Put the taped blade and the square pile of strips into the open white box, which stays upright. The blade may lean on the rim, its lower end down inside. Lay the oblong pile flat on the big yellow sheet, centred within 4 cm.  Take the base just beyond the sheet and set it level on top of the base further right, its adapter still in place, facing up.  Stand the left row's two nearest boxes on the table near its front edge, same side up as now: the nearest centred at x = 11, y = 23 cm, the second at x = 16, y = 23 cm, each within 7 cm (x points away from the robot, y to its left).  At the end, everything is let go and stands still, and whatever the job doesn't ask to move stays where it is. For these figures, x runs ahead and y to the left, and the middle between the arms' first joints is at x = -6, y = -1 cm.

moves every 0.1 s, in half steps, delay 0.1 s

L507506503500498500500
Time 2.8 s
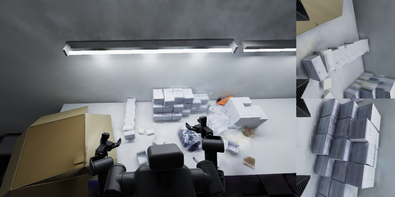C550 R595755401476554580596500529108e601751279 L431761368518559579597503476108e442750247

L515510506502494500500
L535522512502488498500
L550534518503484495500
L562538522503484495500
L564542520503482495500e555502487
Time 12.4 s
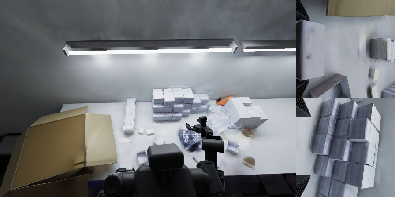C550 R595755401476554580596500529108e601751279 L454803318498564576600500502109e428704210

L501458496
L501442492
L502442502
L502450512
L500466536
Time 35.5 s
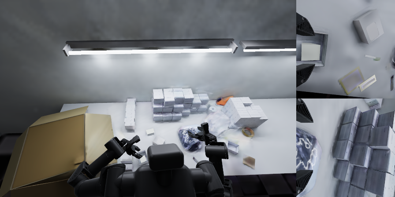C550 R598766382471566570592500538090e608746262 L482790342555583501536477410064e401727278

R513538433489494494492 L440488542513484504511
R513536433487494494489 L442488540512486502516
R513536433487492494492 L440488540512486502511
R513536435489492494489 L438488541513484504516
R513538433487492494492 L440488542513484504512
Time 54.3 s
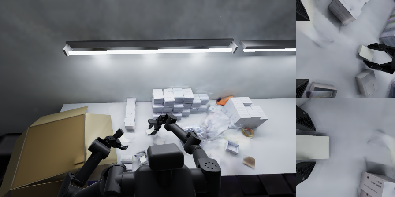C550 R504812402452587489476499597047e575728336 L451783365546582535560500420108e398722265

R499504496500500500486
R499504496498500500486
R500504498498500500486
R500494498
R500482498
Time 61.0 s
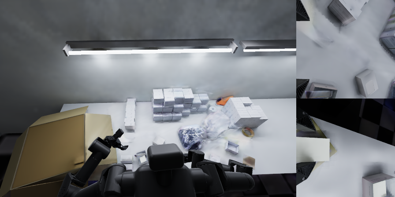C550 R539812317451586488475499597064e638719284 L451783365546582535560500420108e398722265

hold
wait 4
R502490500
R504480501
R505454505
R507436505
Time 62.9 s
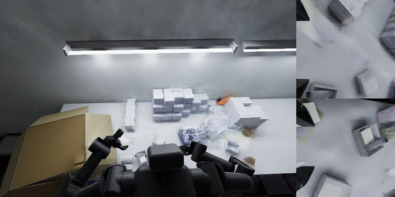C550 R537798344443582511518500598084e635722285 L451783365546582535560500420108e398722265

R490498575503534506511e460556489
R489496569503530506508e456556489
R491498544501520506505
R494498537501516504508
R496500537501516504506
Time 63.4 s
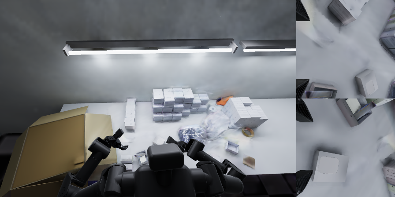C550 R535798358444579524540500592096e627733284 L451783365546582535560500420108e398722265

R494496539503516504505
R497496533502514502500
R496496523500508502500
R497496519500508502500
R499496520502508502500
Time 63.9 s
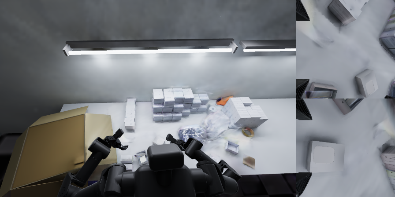C550 R534798364446578531550500587101e622738284 L451783365546582535560500420108e398722265

R499496518502506502500
R501498516500508502500
R499498518500508502500
R498498514
R501498508
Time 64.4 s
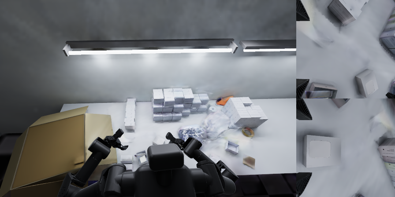C550 R534798368446577534554500584101e620740284 L451783365546582535560500420108e398722265

R501498506
R501498504
R500496502
R500496502
R500496502
R500496502
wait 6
R491514510502502500500
R481530519
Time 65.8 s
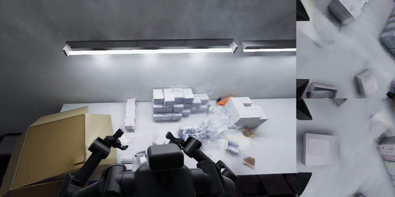C550 R533798370447577536555499584101e618741285 L451783365546582535560500420108e398722265

R472544517
R473546519
R472544517
R472544517
R480532512
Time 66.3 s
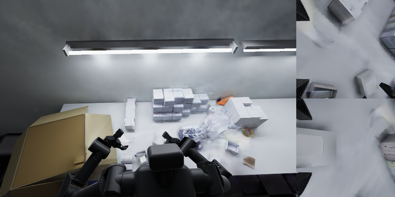C550 R527808375446576536555499584101e613744288 L451783365546582535560500420108e398722265

R487522506
R494512503500502500461
R498508500500502500461
R502508498500500500467
R502508498500500500483
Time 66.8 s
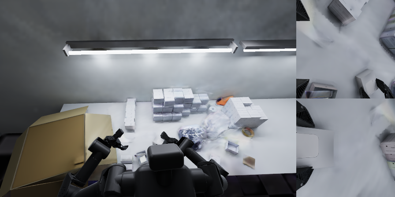C550 R525810376446576537555499583076e610745289 L451783365546582535560500420108e398722265

R504508497498500500487
R504508497498500498487
R504508497500500498487
R504496497
R504486497
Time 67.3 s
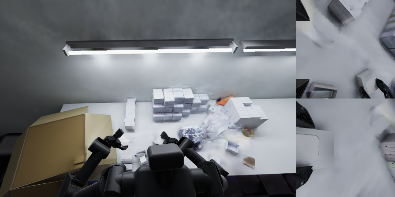C550 R525810376446576536555499583076e610745289 L451783365546582535560500420108e398722265

R502460498
R496434503
R493426509
R495432509
R495452507
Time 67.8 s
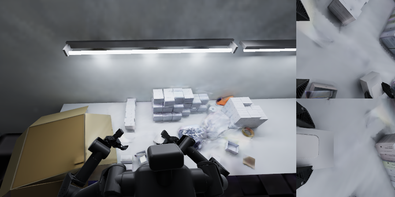C550 R526799374447577535555500583076e611745291 L451783365546582535560500420108e398722265

R495470507
R497484505
R495488505
R495490505
R496490503
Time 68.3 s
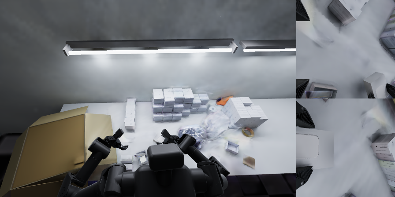C550 R526797375447577536555499583076e611744291 L451783365546582535560500420108e398722265

R496490503
R496492503
R498496502
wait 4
R507498495500504500490
R514498487500506500490
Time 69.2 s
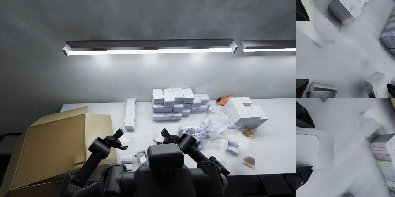C550 R526795375447576537556499583076e612744289 L451783365546582535560500420108e398722265

R532500470498512500490
R548500458498518500490
R557500450498522500490
R556500446498522500490
R556500446498522500490
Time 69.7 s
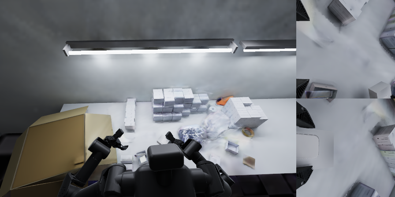C550 R537793367453576545568498573076e613744275 L451783365546582535560500420108e398722265

R556500446496522501490
R556500446496522501490
R558500448498522500490
R558500446498522500490
R560500445496522499490
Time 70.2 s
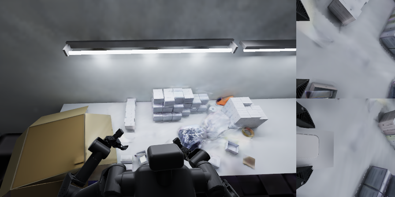C550 R551791355462576553581499559076e613739252 L451783365546582535560500420108e398722265

R558500446496522499490
R558498450498524500490
R560502449498524500490
R563502451498522498490e487442421
R563504453496522499490e486442429
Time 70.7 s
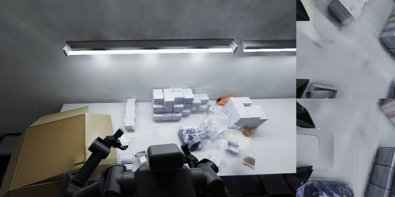C550 R565790344473576559591500542076e609729231 L451783365546582535560500420108e398722265

R564504457496522499490
R566504460498524498490
R567502462498524500490
R567504464498522500490
R568506470498522498490e484458466
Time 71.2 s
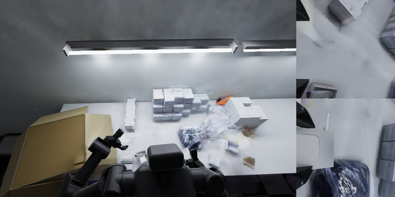C550 R581789337484576564597500524076e603718218 L451783365546582535560500420108e398722265

R572510472496524499490e490464475
R577512473496524499490
R577512477498524498490
R576512479498522498490e496480488
R576512483498522498490e510482496
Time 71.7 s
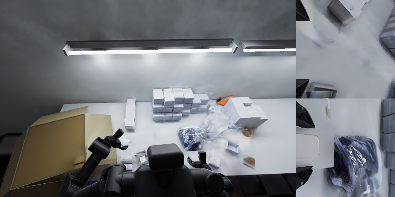C550 R598789332497576565600501504076e599712212 L451783365546582535560500420108e398722265

R581512486496522499490
R580512491498524498490
R583510496500524498490e509502507
R578512495498522500490e522500509
R582512494497522496490
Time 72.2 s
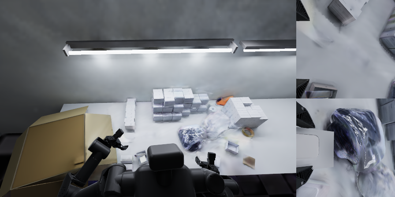C550 R616791331509576564599501484076e600712213 L451783365546582535560500420108e398722265

R583512496498524498490
R579510497500522500490e514512512
R583508496500522498490e522506512
R578512493498522498490
R550508496498514498490
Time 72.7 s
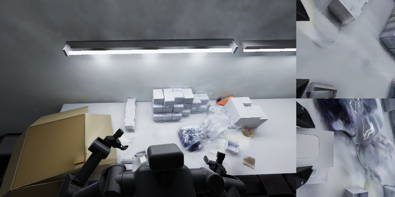C550 R635793331522577560594501466076e603715216 L451783365546582535560500420108e398722265

R542508497498512500490
R546512496498514500490e520500511
R546512496500512498490e522494509
R531520493498508498490
R521526490496508501490
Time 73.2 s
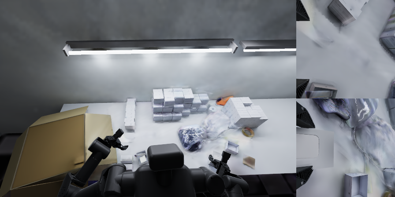C550 R645795331528576558590500457076e606717219 L451783365546582535560500420108e398722265

R515524495
R512518496e513494504
R507518495e512490502
R504522489
R502524489
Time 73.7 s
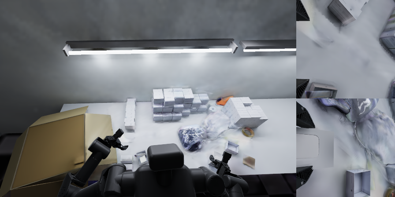C550 R647798332529576558589500455076e608717220 L451783365546582535560500420108e398722265

R501522492
R501520494
R501514494500502500519
R501514492498502502519e508492501
R500512490498502502516e510492500
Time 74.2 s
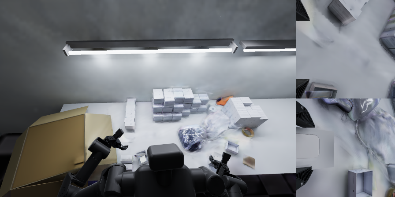C550 R647800332528576558589501455087e608718220 L451783365546582535560500420108e398722265

R502510489496500499507
R500510488
R501508492
R501506494
R501506496
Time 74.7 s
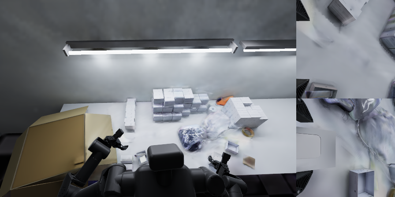C550 R647801331529577557589500455094e609717220 L451783365546582535560500420108e398722265

hold
hold
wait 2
R500490498
R499480496
R497454496
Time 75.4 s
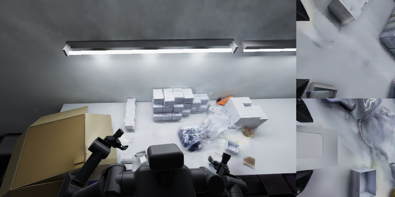C550 R647800330529577557589500455094e609715219 L451783365546582535560500420108e398722265

R495436493
R497426494
R499424494
R502424498502500498511
R502426500502500498511
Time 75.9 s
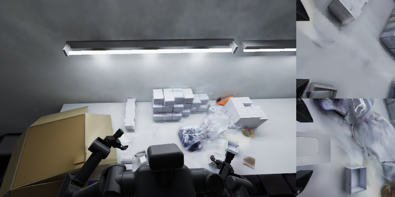C550 R646784328529577557589501454096e609709216 L451783365546582535560500420108e398722265

R502448502502500498512e511468492
R502468502502500498507e512474496
R498486500
R498492502
R497496505
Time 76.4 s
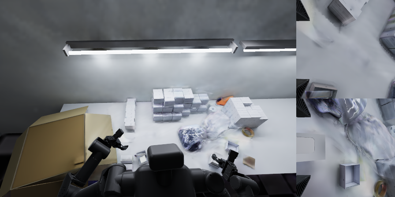C550 R646777328529577557589500454108e610704215 L451783365546582535560500420108e398722265

R497496505
R498496502
hold
hold
hold
